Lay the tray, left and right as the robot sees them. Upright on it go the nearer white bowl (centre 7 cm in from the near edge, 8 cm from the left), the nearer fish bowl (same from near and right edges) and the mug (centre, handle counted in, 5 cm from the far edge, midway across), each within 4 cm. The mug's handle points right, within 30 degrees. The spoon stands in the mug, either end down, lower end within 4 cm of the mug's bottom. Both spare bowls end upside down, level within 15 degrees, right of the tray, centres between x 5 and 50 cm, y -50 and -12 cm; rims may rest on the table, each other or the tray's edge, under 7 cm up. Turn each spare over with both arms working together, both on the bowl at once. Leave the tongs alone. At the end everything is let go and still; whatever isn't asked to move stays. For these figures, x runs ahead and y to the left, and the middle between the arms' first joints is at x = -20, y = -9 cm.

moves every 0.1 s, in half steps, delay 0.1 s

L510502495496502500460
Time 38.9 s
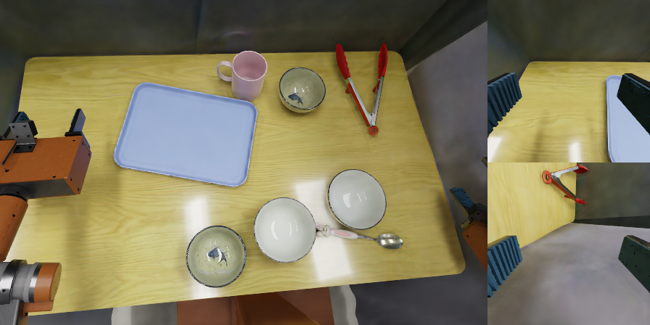C572 R620622285492539592496408539088e612589139 L419620307489538592599501512088e433613164

L527506492492504499460
L548506484484510499460
L564508475476514500467
L587506469472516500479
L604510463466520499491
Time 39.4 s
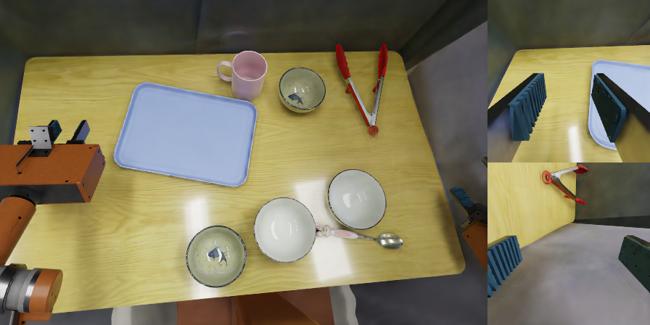C572 R620622285492539592496408539088e612589139 L430622302495553585600502504039e432613168

L614510460462522497500
L618506460460522497500
L620506460460524497500
L620504460462522497500
L620504460462522499500
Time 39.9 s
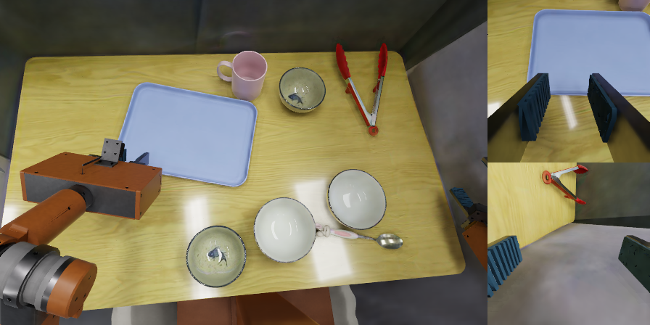C572 R620622285492539592496408539088e612589139 L460626289511581557599498484034e442617188

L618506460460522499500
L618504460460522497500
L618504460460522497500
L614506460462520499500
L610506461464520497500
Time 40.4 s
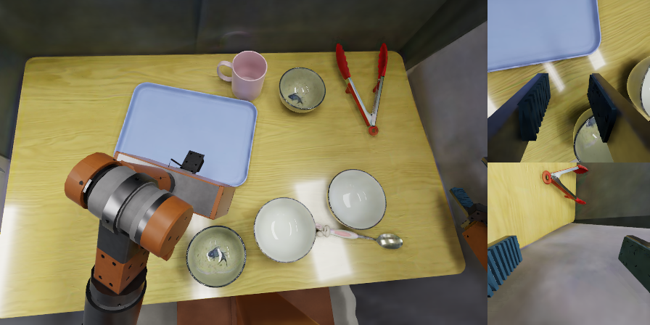C572 R620622285492539592496408539088e612589139 L491629277521596517593486467034e464612209

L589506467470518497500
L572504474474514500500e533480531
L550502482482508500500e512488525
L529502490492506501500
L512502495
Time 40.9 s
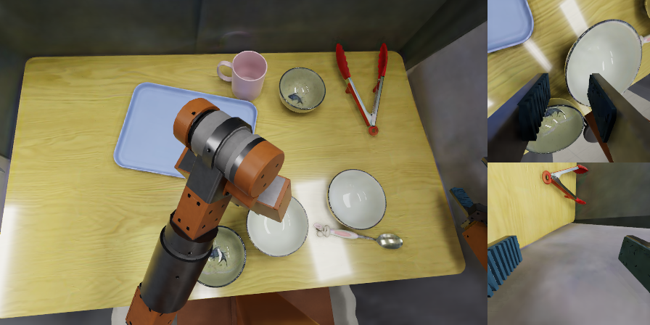C572 R620622285492539592496408539088e612589139 L511630269524597491588475460034e476606217

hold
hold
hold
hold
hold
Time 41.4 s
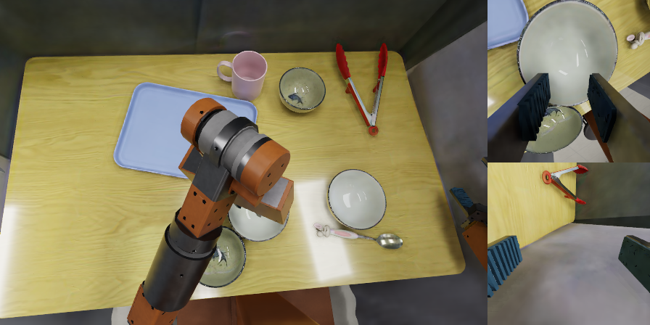C572 R620622285492539592496408539088e612589139 L512631269523597490588475459034e477606217

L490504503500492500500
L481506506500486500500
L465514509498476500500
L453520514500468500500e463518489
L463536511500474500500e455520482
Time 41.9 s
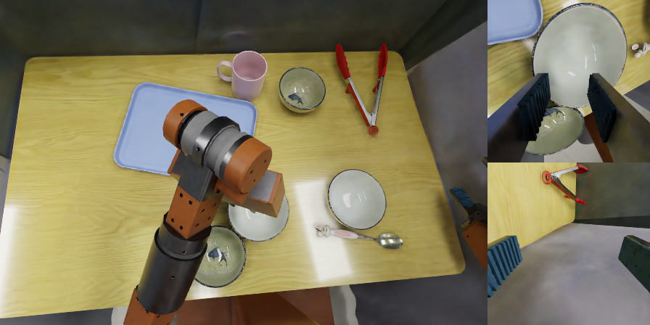C572 R620622285492539592496408539088e612589139 L507632270525597493592474472034e475607215

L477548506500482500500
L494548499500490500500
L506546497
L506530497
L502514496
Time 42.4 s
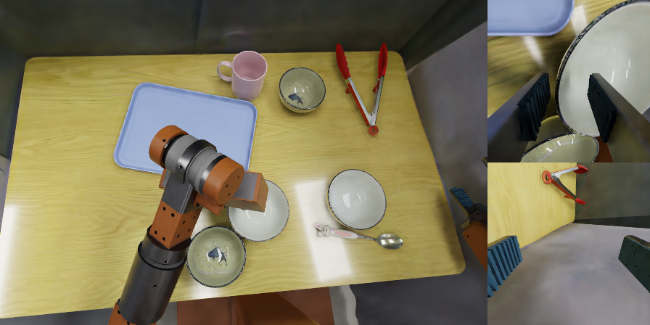C572 R620622285492539592496408539088e612589139 L504643272526596496595474483034e469611210

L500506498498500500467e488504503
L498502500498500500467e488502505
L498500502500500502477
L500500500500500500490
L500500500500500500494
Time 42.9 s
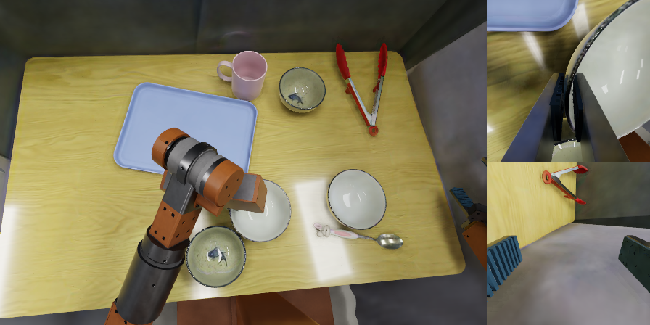C572 R620622285492539592496408539088e612589139 L504644271526597496595474484007e467611210

L500500500500500500494
L500500500500500500494
L502496500
L504488502
L497476508502498500494
L493468511502496500494
L476464518500490500494
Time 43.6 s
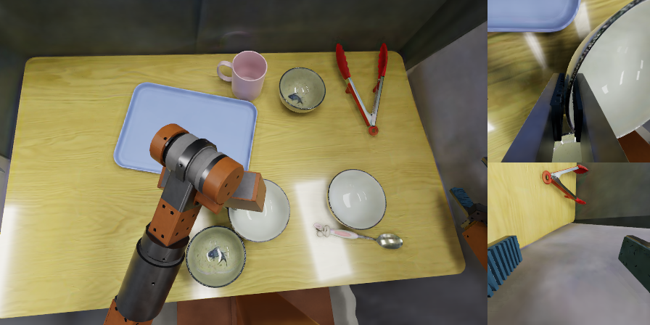C572 R620622285492539592496408539088e612589139 L503642272524597496596475484007e467611212

L462460525500486500494
L441464531500480498494e477498534
L425468538500476498494e467498535
L406480544502472502494
L398488547502466500494
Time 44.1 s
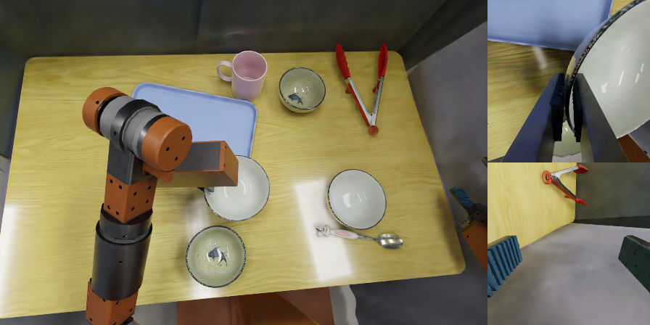C572 R620622285492539592496408539088e612589139 L488632280526597500597474501007e464610219

L393494549500466500494
L391498551500466500494
L393502549500466500494
L397506549500466502494
L412516545500470500494
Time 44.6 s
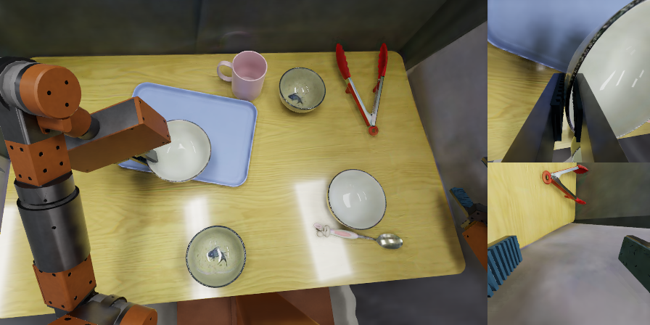C572 R620622285492539592496408539088e612589139 L460632293525597508591474532007e453609226

L425528536500476500494
L442534525500482502494
L458536519500488500494
L477534510500494500495
L490530501
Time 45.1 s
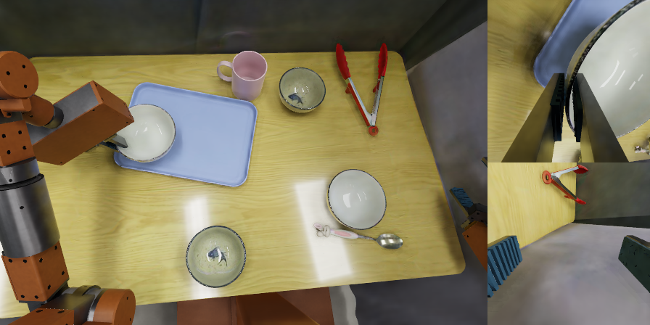C572 R620622285492539592496408539088e612589139 L444640301523597513584474548007e446609228

L498520498
L500510498
hold
hold
hold
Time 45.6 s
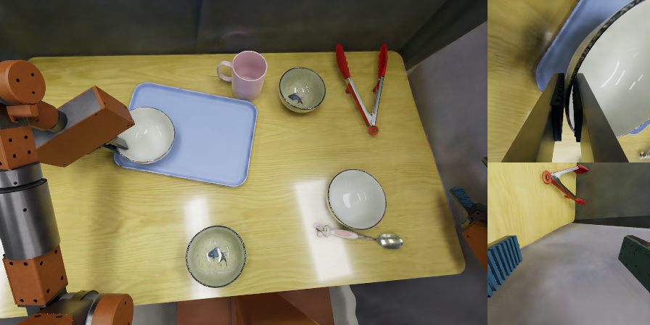C572 R620622285492539592496408539088e612589139 L443643301522597513584474548007e445610226

hold
L500500500500498500527
L500500500500498500527
L500500500500500500518
L500500500500500500506
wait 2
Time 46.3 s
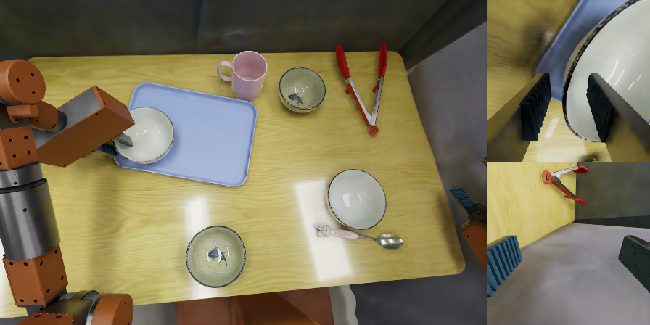C572 R620622285492539592496408539088e612589139 L443643301522597513584474548032e445610226

hold
L498492500
L496484498
L495470494
L493458491
L504454478500504500500
L515454463500508500500
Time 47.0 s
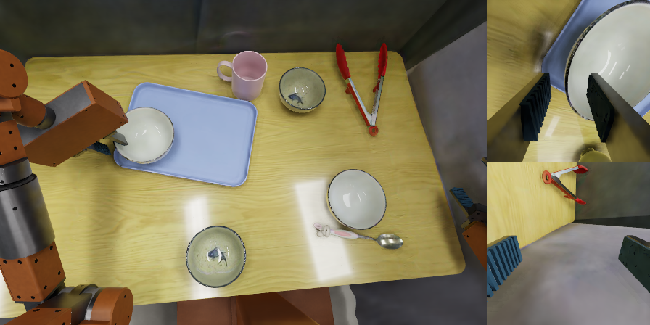C572 R620622285492539592496408539088e612589139 L442636299522597513584475548032e446609227

L531464446502512498500
L544476431502516498500
L561492415500520500500
L572502404500522500500
L577506398498524500500
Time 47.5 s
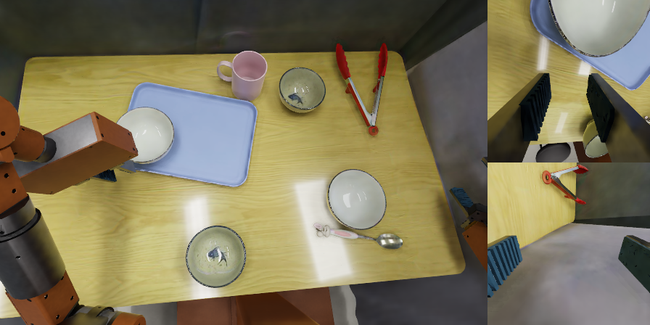C572 R620622285492539592496408539088e612589139 L453629281523597510590474535032e451611220

L577506398498524500500
L574506404500522498500
L572506406500522498500
L559506419498518500500
L548504436498516500500e529498440
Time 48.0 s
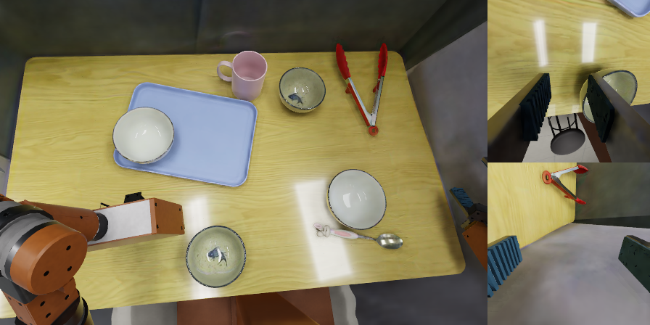C572 R620622285492539592496408539088e612589139 L472630255525597505596475515032e460615199

L534502457500510500500e526496456
L523502470500506500500
L511502485
L502500496
hold
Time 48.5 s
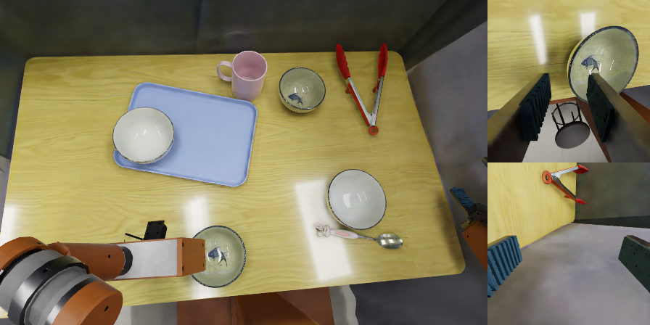C572 R620622285492539592496408539088e612589139 L479631246525597502596475508032e464614189

hold
L504510500
L508520499
L510540497
L514556497
L513552493
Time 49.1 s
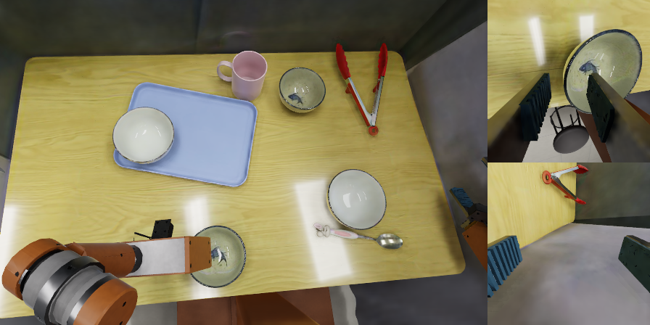C572 R620622285492539592496408539088e612589139 L482636247526597504596474508032e463614185

L510546495
L506530497
L502514496e509496487
L502506500500500500468e513496493
L500502498500500500468
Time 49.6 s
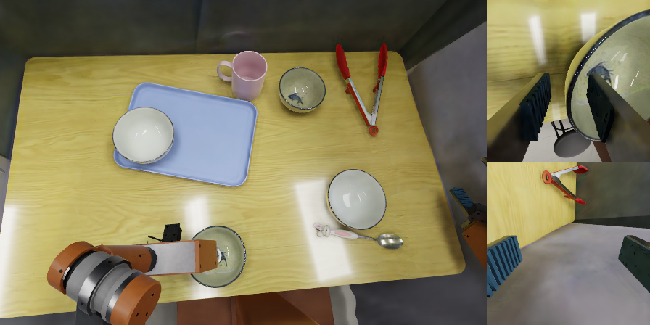C572 R620622285492539592496408539088e612589139 L483645246525597503596475508027e461614178

L500500498500500500479
L500500500500500500491
L500500500500500500494
L500500500500500500494
L500500500500500500494
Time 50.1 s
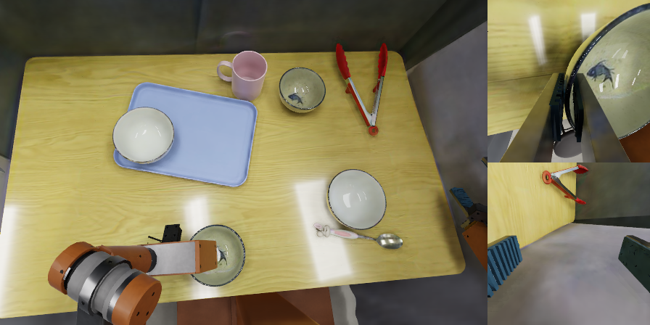C572 R620622285492539592496408539088e612589139 L483645246525597503596475508007e461614178

L500490500
L500478502
L501468516500496500494
L499462530500494498494
L499458554500492498494
L500456572502486500494
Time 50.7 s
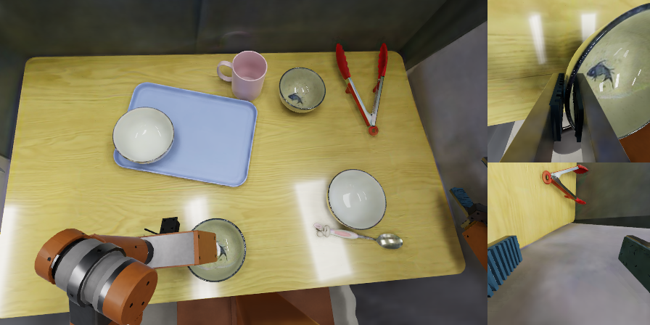C572 R620622285492539592496408539088e612589139 L483639250525597502596475511007e465613186

L500466596502482500494
L499480610500480500494
L498488618502478500494
L498496618502478500494
L497512604500480500494
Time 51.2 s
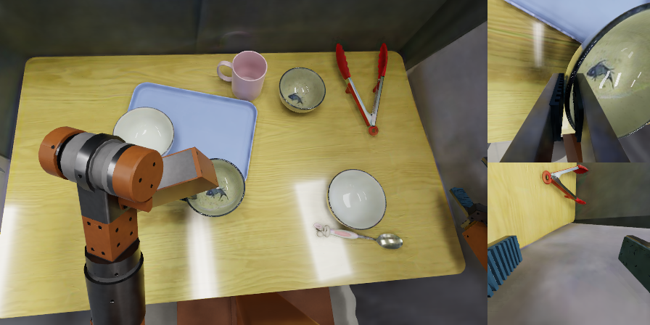C572 R620622285492539592496408539088e612589139 L482633277524597508592475529007e471610210

L496526592500482500494e475492552
L496532568500488500494e467500533
L494536550500492500494
L498534528
L499532510
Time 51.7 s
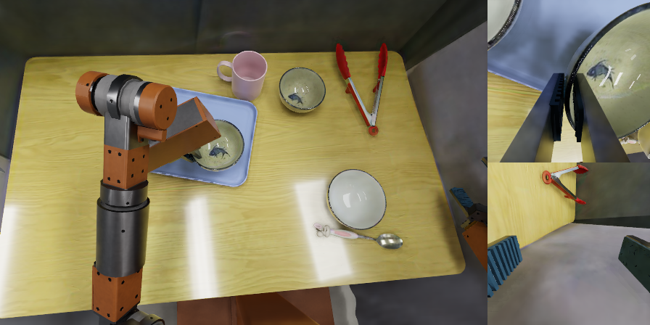C572 R620622285492539592496408539088e612589139 L483640297524596511588474540007e468608221

L500520502
L498510500
L500504500e486504499
Le486504499
hold
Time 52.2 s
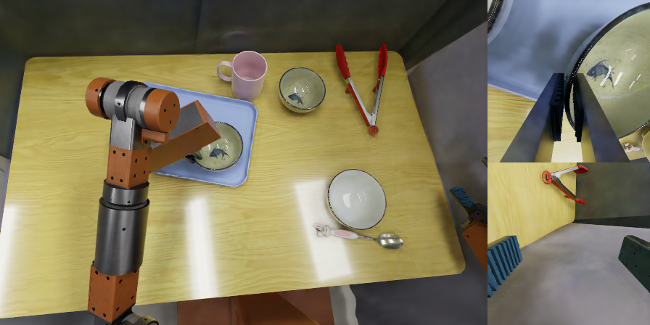C572 R620622285492539592496408539088e612589139 L483644298524597510587474541007e466609220

hold
hold
L500500500500498500526
L500500500500498500526
L500500500500500500518
L500500500500500500506
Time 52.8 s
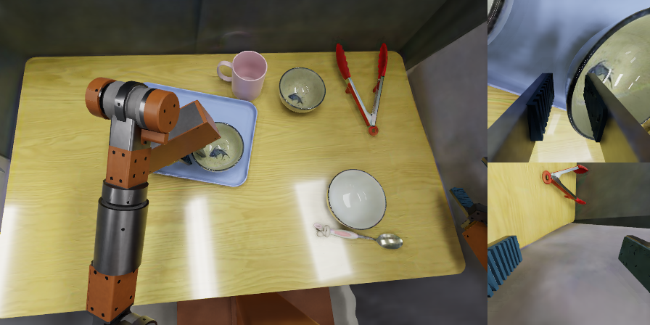C572 R620622285492539592496408539088e612589139 L483644298524597510587474541029e465609221

hold
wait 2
L498492500
L496484498
L494470499
L492460499502502502500
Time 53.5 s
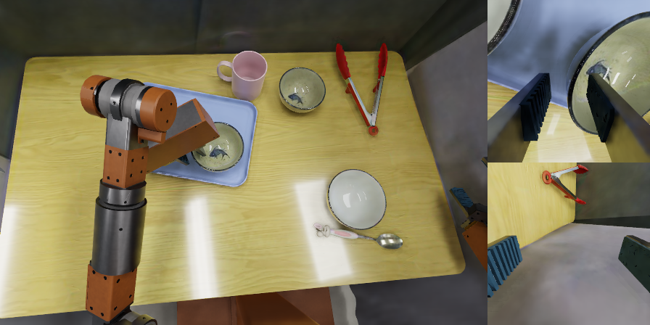C572 R620622285492539592496408539088e612589139 L482642297524597511587474541032e465608222

L503452512502510504500
L514450523502514504500
L530454545503522506500e491474563
L545462556505530508500e490468573
L558472573507538513500
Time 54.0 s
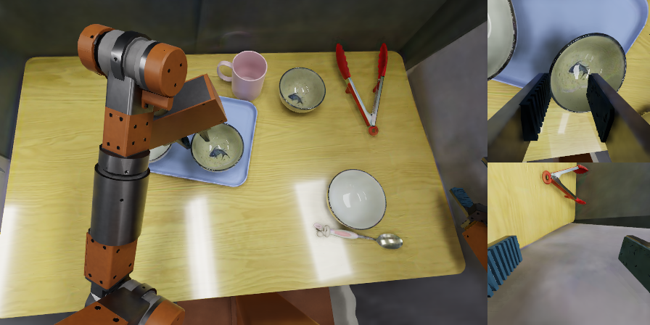C572 R620622285492539592496408539088e612589139 L486630304521597509593478528032e465603234

L571480584505544514500
L575482589505546514500
L577482591507546515500
L573482587507544515500
L569482580505542514500
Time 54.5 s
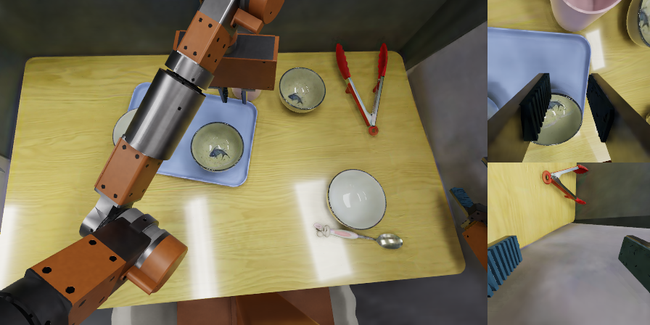C572 R620622285492539592496408539088e612589139 L505626326511599507598490486032e467586256

L558484569505534512500e518406568
L547486556505526510500e516414554
L527490538503518508500
L518490524502512504500
L511494513502506502500
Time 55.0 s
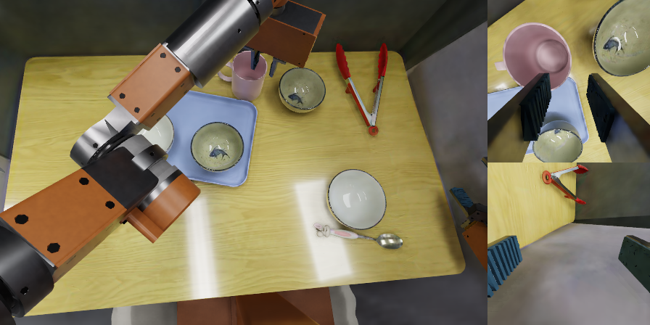C572 R620622285492539592496408539088e612589139 L518623342504600509592500460032e473565271

L502498504
hold
hold
hold
L502510502
L503518506
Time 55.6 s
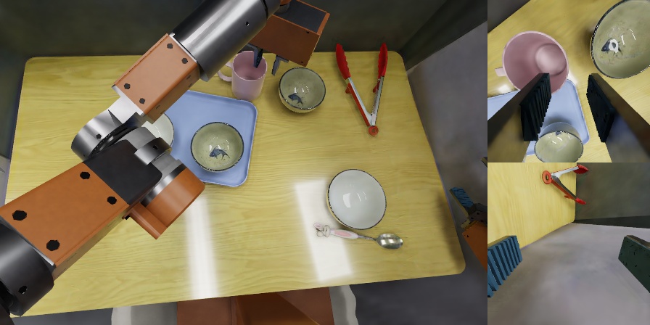C572 R620622285492539592496408539088e612589139 L519623342504600509591500459032e474563272

L505536510
L507550511
L500500500500500500500
L500500500500500500500
L515506507502510496500
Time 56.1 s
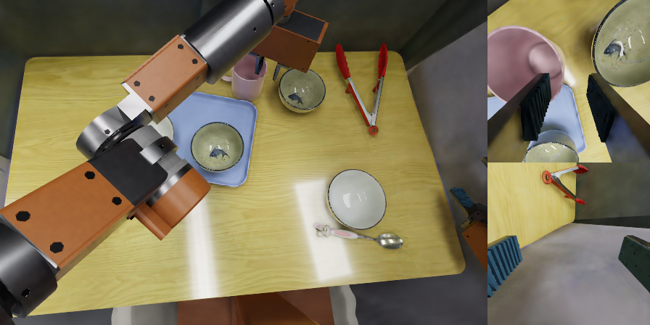C572 R620622285492539592496408539088e612589139 L521628343504600509593500464032e475562272

L502504498500512500500
L497494492502510502500
L497494490502510502500
L498502496
L500502500
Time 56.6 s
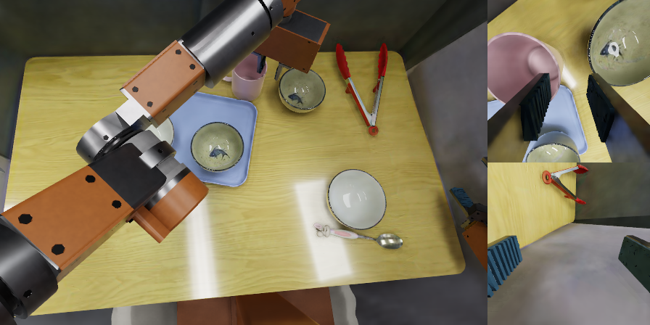C572 R620622285492539592496408539088e612589139 L522628343505599510591500459032e475563271

hold
hold
L500498500504500496468
L500498500510500495468
L498500504519498492479
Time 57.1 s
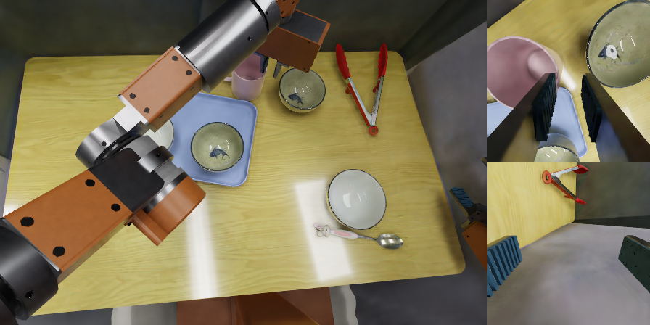C572 R620622285492539592496408539088e612589139 L522628343506599512591499459016e473567270

L497498510527498486491
L493500509529498486500e443574465
L491498507529498486500e445566465
L491500507521500490500
L494500505513500493500
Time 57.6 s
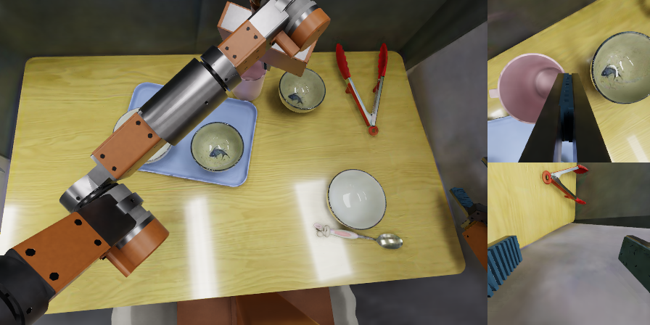C572 R620622285492539592496408539088e612589139 L520627346516592536592499461000e463583262

L496498502506500497500
hold
hold
hold
L500498498502500500532
